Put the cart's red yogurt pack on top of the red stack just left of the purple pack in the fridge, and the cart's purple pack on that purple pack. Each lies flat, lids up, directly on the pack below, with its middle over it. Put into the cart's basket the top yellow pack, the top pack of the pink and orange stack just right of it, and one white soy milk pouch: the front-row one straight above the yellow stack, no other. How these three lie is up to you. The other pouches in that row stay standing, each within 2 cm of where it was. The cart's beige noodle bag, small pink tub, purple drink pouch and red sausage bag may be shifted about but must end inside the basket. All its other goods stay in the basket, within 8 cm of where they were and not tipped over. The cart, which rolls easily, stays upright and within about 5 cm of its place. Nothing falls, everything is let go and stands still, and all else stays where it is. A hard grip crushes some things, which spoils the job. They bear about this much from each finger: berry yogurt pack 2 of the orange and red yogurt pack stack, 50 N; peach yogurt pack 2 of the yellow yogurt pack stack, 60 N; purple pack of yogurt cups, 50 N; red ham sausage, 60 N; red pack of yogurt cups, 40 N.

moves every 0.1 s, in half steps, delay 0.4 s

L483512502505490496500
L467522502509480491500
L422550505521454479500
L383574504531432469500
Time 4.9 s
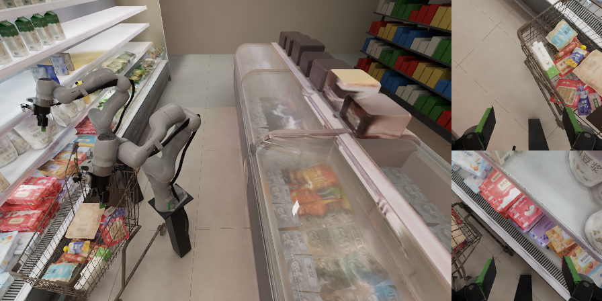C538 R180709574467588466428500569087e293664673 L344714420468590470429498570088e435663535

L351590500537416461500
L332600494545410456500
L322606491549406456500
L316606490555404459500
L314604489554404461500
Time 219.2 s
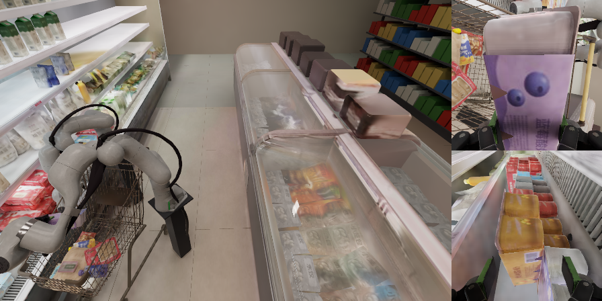C538 R176833584468503595501600497087e216720557 L287737408476555580493417555066e355660452

hold
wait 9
R503500504
R502500517
R501500528
R498500545
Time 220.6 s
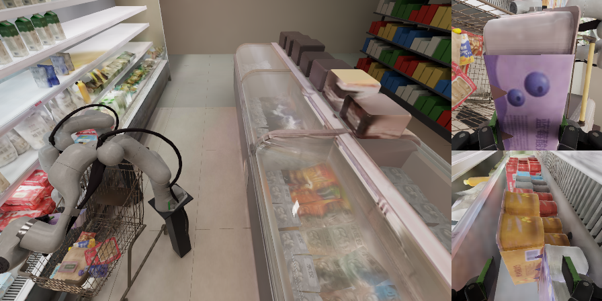C538 R175833583468503595501600497087e215720557 L287737408476555580493417555066e355660452

R496502557
R493504562
R490504563495496504500
R486502550494494506500
R484502537494492506500
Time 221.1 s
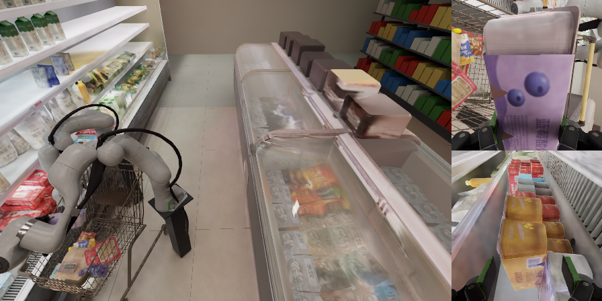C538 R176832587470502595503600499087e214719557 L287737408476555580493417555066e355660452

R482504520494490506500
R482504508494490506500
R478506502494488506500
R478506499494488506500
R478508499495490504500
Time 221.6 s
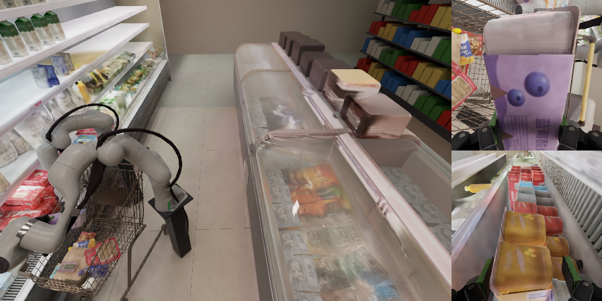C538 R178832597473502596503600499087e212716559 L287737408476555580493417555066e355660452

R479508497495490504500
R484506500495492504500
R488504500498494503500
R496500500
hold
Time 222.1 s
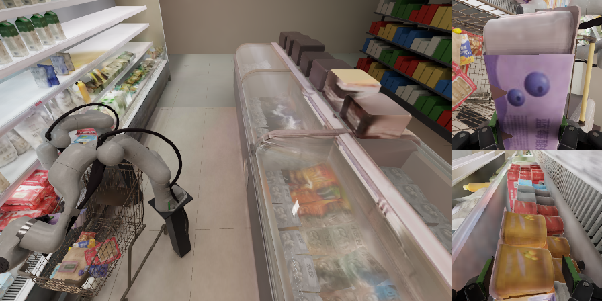C538 R177832598470503595503600498087e211715559 L287737408476555580493417555066e355660452

hold
hold
R499500497500500500469
R499500497500500500469
R501500498500500500469
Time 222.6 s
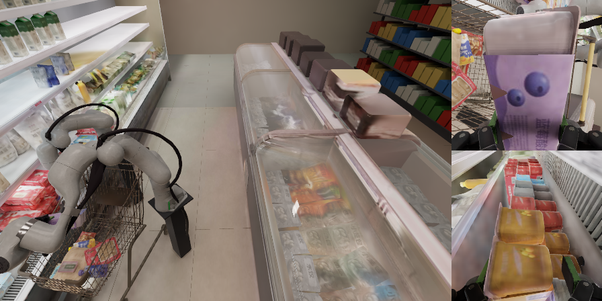C538 R175833598468504595501600497087e211714559 L287737408476555580493417555066e355660452

R500504500500500500483
R502510501498500499489
R502510501498500499489
R502510501498500499489
R502510501
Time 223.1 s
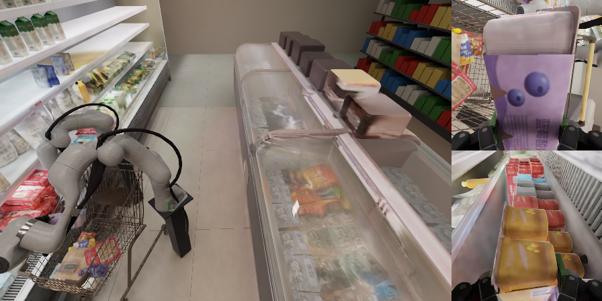C538 R175831598468503595501600497067e212714559 L287737408476555580493417555066e355660452

R502510501
R502510501
R502510501
R502510501
R502510501
R502510501
R502510501
R502510501
R502510501
R502510501
R502510501
R502502501
R503494502
R510472499498502499490
R516450495500504500490
R539416476500516500490
R558382457503526499490
R584348439501544498490
R599318433500556496490
R609302439491566488490
R614298447483570481490
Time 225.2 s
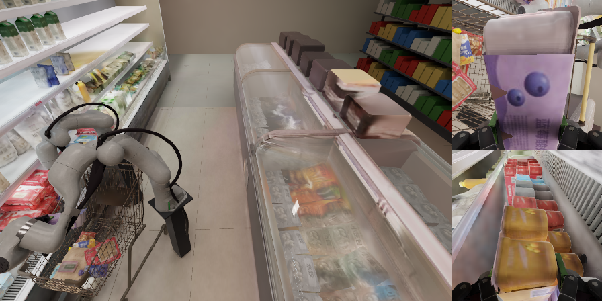C538 R178830595470507595502600493067e212708560 L287737408476555580493417555066e355660452

R598292458474560477490
R583284470469548474490
R556274476464528473490
R540268481459514475490
R531268481456506476490
